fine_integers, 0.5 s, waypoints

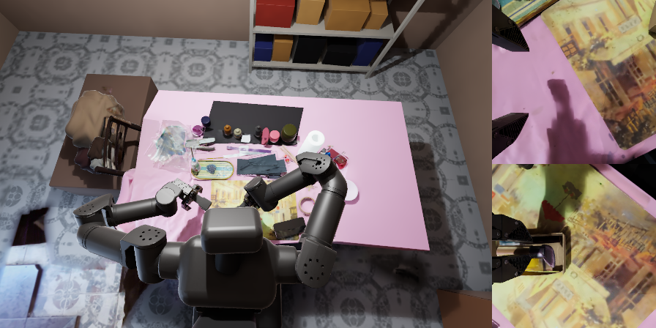R 263 -65 64, 0 1 -100, 70 71 0, 19. L 258 229 89, 0 -1 -100, -88 47 0, 87. Camera 45 -43 1295, 33 2 -94, 6 -100 0
26295,-6470,6400,-11875,-29037,-56,1945,25826,22919,8896,16160,-26875,39,8742

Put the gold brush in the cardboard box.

26019,-6106,5790,-11520,-29288,-6,552,25916,22894,8909,16136,-26896,65,8718
